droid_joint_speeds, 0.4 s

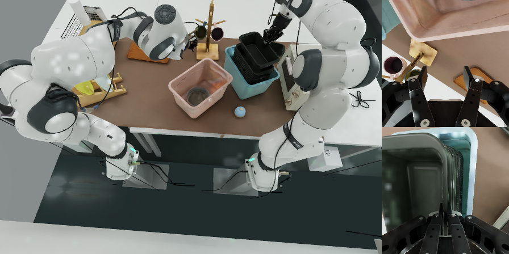R joints 4 10 -7 -94 15 95 -29, 579 -362 250, -15 26 -95, 40 -87 -30, 8. L joints -26 -21 -20 -132 8 140 103, 439 61 289, 47 -14 -87, -42 83 -36, 60. Camera -272 -10 951, 41 3 -91, 8 -100 1

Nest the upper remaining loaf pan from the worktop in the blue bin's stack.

[0.01, -0.01, 0.00, -0.07, 0.00, 0.08, -0.02, 0.57, 0.00, 0.00, 0.00, 0.00, 0.00, 0.00, 0.00, 0.31]
